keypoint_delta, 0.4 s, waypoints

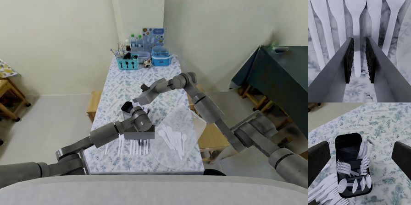R -82 620 586, -58 70 41, 58 1 82, 79. L -76 842 401, 0 100 0, 100 0 2, 14. Base. Head 0 49. Camera 868, 0 76 66, 100 0 0

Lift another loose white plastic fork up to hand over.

R499501498498500500505498507 L497504500494499500503499500 E500499
